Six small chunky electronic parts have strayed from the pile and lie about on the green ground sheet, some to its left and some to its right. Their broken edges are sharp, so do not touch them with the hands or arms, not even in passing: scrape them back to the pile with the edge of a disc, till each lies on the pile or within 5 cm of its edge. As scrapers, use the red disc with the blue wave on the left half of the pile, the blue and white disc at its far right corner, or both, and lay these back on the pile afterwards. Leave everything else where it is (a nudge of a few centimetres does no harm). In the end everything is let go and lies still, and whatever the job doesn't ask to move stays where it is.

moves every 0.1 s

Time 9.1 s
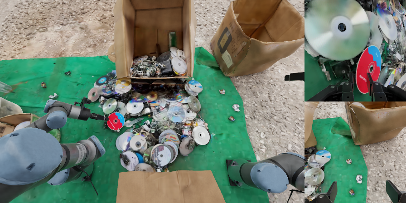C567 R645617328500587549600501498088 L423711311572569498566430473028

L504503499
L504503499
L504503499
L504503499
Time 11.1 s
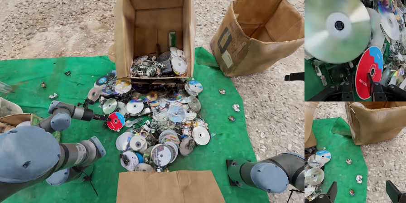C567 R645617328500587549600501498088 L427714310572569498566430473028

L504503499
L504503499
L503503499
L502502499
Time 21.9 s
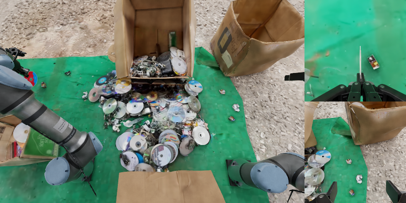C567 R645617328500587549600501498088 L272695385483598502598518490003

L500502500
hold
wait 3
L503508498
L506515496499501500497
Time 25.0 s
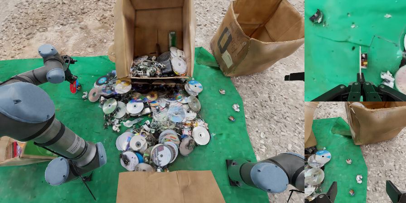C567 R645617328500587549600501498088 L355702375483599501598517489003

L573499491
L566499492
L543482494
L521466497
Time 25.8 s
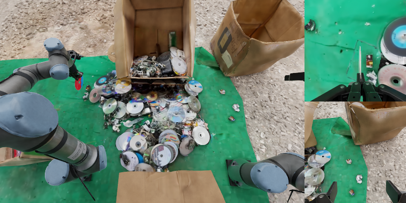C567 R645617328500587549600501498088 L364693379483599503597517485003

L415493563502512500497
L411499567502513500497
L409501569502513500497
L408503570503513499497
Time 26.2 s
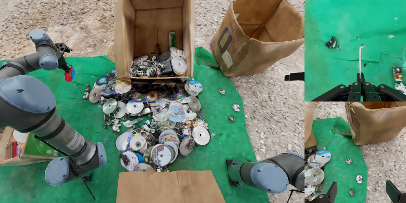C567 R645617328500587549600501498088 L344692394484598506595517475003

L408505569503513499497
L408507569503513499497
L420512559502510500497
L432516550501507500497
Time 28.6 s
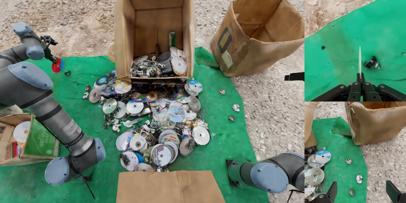C567 R645617328500587549600501498088 L313697417485598511592518464003

L507522493
L516515491
L525509489
L540504484
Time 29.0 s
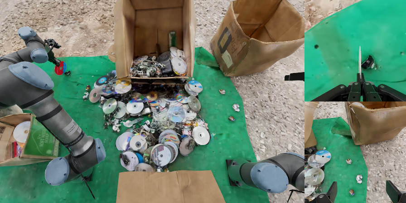C567 R645617328500587549600501498088 L316703415486598510592517464003

L552501480
L562500476
L568500473
L572500471
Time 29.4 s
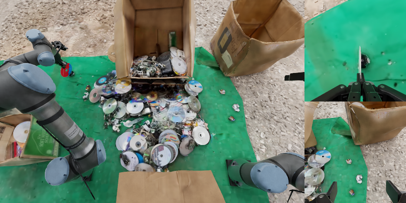C567 R645617328500587549600501498088 L330703409486598510592517464003

L573500470
L574500470
L574500470
L575499470
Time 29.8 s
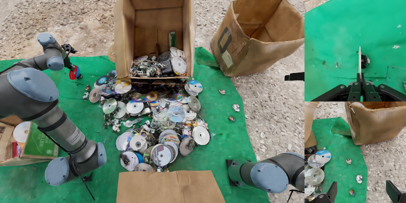C567 R645617328500587549600501498088 L346703403486598510592517464003

L575499470
L575499470
L575500470
L568500473
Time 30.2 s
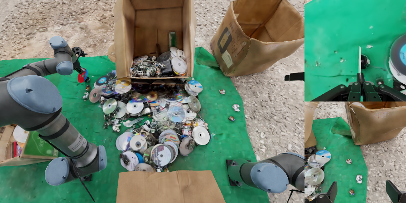C567 R645617328500587549600501498088 L366702396486598510592517464003

L561500475
L541484483500498498497
L523468490499496496497
L512451488497492493497
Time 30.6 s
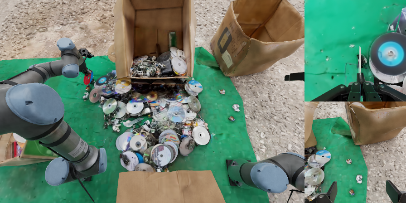C567 R645617328500587549600501498088 L378699391487599509593516466003

L507437484496489490497
L514437464495485486497
L523441445494483484497
L532448429493481482497
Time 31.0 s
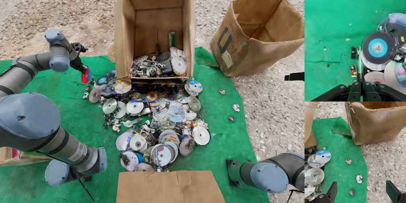C567 R645617328500587549600501498088 L381685384496600505597505476003

L538454419493481482497
L536464424493483484497
L532470433494485486497
L522480453496489490497
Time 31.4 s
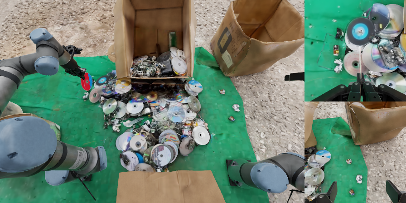C567 R645617328500587549600501498088 L390675366509600500599491490003

L514488470497493493497
L508494483499496496497
L504498492
L501499496
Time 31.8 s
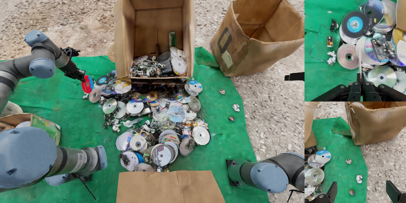C567 R645617328500587549600501498088 L392673360514599499599486494003

hold
hold
hold
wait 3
R487504500497505504500 L514499491497495499497
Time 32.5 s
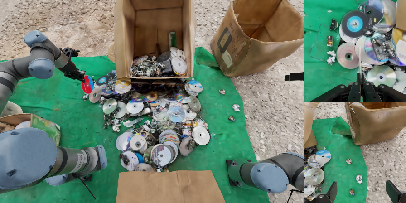C567 R645617328500587549600501498088 L392673360514599499599486495003

R475507500493510507500 L528497482494489497497
R457512501489516512492 L551495467489480494497
R443516501485521515492 L569492455486472492497
R434518501483525518487 L582491446484467490497
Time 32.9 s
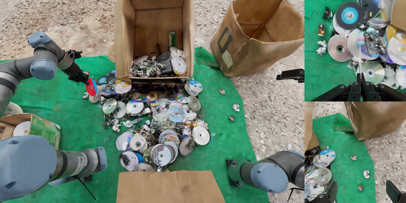C567 R638619328498590544599508489088 L400672355518598495598483507003

R428520501481527520487 L590489440482464490497
R425520501481528520486 L594489438481462489497
R423521501480529521491 L597489438481461489497
R423521501480529521488 L600490441481461489497
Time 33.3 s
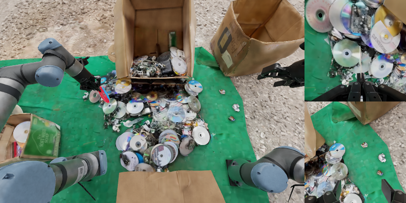C567 R619625328490595529590521462074 L425669339531594488587477543003

R422521500480529521491 L602491444481461489497
R422521500480529521488 L605492450481462489497
R422520501480529521490 L607493454481462488497
R422520501480529521488 L609494460481463488497
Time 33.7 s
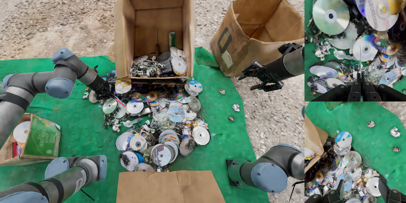C567 R600630328478596517573527438065 L450667327544589486566478572003

R422520501480529521491 L610495464481463489497
R422520501480529521488 L612496469481464489497
R422521501479529521491 L613497472481464489497
R422521501479529521488 L613498474482465489497
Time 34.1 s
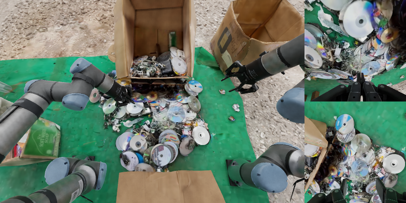C567 R581635329464593508551526418056 L476666320556582489539486591003

R422521501479529521490 L613499475482465489497
R423521502480529521488 L599499478484470490497
R423521502480528521491 L586499481486474491497
R423520501480528521488 L560499486490482494497
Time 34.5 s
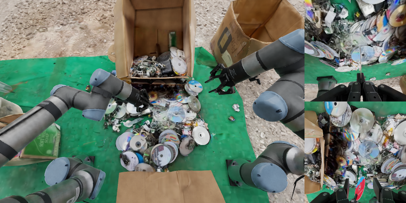C567 R565639329451587504528520406047 L498666316564576494515495599003

R423520501480528521491 L538500490494489496497
R431518501482525519490 L521500494497494498497
R439516500484522517492 L510500496498497499497
R457512500488516512494 L505500498
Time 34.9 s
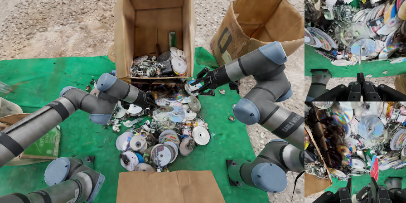C567 R547643330438578503503507400038 L507666314567574496506500600003

R473508499492510508500 L502501498
R485505499495506504500
R493503499498503502500
R496502499
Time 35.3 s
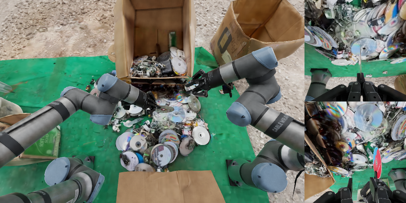C567 R541645330433575504495500400035 L508666314567574496505500600003

R498501500
hold
hold
hold
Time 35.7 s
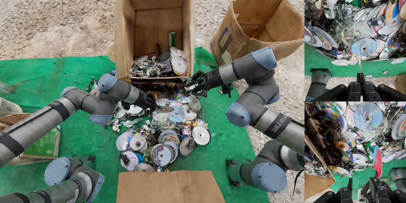C567 R540645330433574504494500400035 L508666314567574496505500600003

hold
R493507490
R486514480
R476524465
R468531454
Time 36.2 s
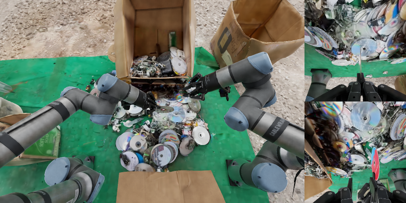C567 R537649326434575504494500400035 L508666314567574496506500600003

R463537453499499500500
R460540455
R462539467499499500494
R464538479500500500494
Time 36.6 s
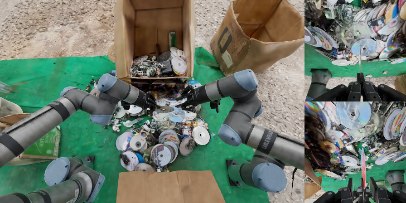C567 R528658315434575503495500400035 L508666314567574496506500600003

R468534488500500500491
R472531495500500500491
R480522498500500500479
R487515499500500500483
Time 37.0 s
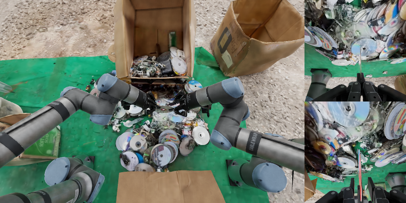C567 R521665313434575503495500400027 L508666314567574496505500600003

R492508499500500500472
R496504500500500500474
R498502500500500500480
R499501500500500500488
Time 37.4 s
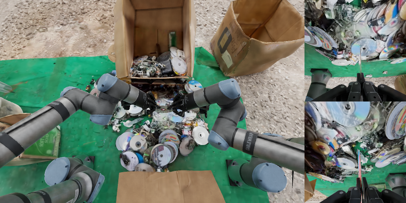C567 R520667313434575503495500400005 L508666314567574496505500600003

R500500500500500500493
hold
hold
L500499500500500500517
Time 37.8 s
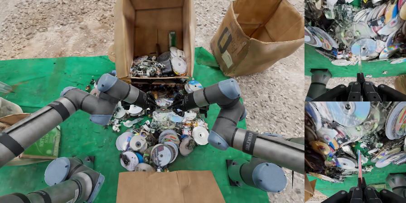C567 R520667313434575503495500400003 L508666314567574496505500600003

L500499500500500500517
L492490501500500500529
L484482501500500500529
R517497499502496499498 L471471503500500500532
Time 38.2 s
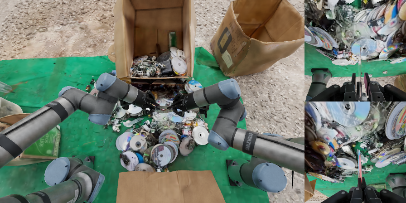C567 R520667313434575503495500400003 L506664314567574496505500600025

R534495498504492497498 L461464503500500500527
R558496503509483492498 L450459504500500500533
R577498509513475488498 L443456504500500500532
R583503518516468485498 L437455504500500500534
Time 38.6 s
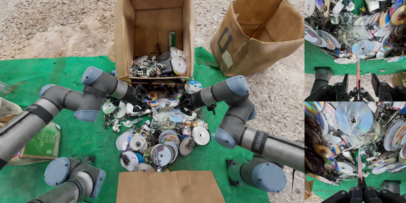C567 R529666313437577501504505400003 L497657315567574496506500600047

R585507526518464483498 L434454503500500500532
R582509532519461483498 L440459503500500500527
R580511536519460482498 L447464502500500500524
R579512538519459482498 L463474501500500500511
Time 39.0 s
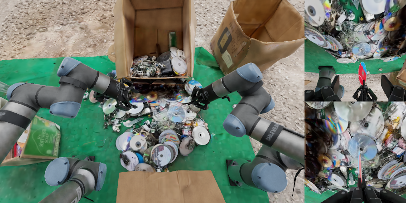C567 R551669321451587496539518410003 L481645316567574496506500600082

R579513539520459481498 L476483500500500500509
R579514540520458481498 L487491500
R578515540520458481498 L493495500
R578515541520458480498 L497498500
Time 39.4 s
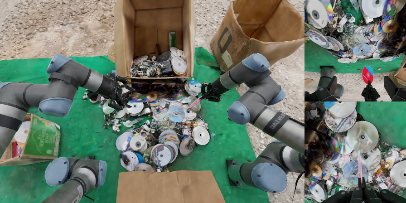C567 R570672331466594497570523432003 L476642316567574496506501600087

R578515541520459480498 L498499501
R578514541520459480498
R578514542520459480498
R578514542520459480498
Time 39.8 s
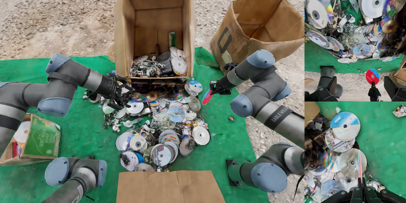C567 R588676341482598505592519464003 L476642316567574496506500600087

R578514542520459480498
R578515541520459480498
R578515541520459480498
R578514541520459480498
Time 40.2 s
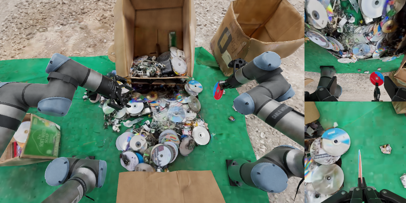C567 R606680351494598518600506500003 L476642316567574496506500600087

R578514541520459480498
R578521541518463482498
R577527541517467484498
R568533535512477489498
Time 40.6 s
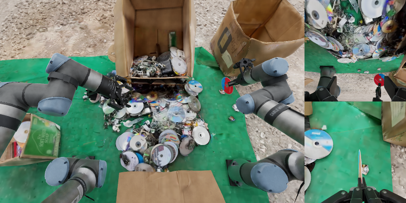C567 R624684361500595533594489531003 L476642316567574496505500600087

R558537530508485492498
R541529520504492496498
R526520512502496498498
R515512506
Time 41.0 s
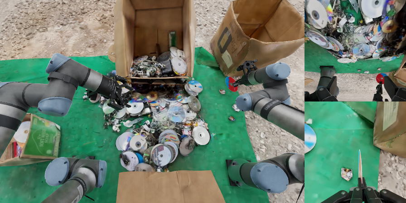C567 R635691367501593537590483539003 L476642316567574496506500600087

R507506503
R504503501
R502501500
hold
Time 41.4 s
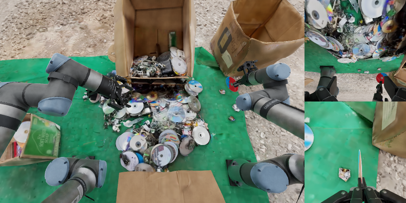C567 R637693368501593538590483540003 L476642316567574496506500600087

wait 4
R498508499
R496516497
R495521497
R494524496
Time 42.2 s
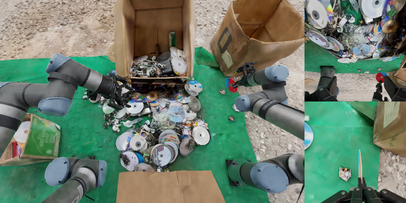C567 R636695367501593538590483540003 L476642316567574496506501600087

R492519496
R490513495
R482508492
R474504489
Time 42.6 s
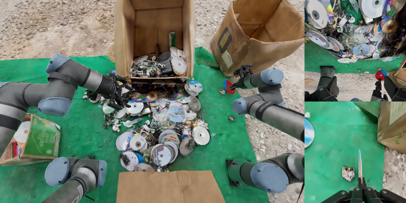C567 R634699366501593538590483540003 L476642316567574496506500600087

R460502483
R448500478
R439500474
R433500471
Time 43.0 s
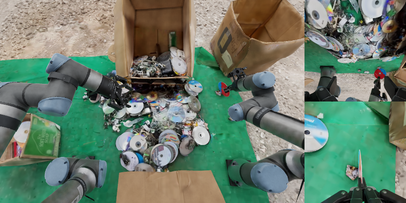C567 R625700362501593538590483540003 L476642316567574496506500600087

R429500469
R427500468
R427500468
R427499467
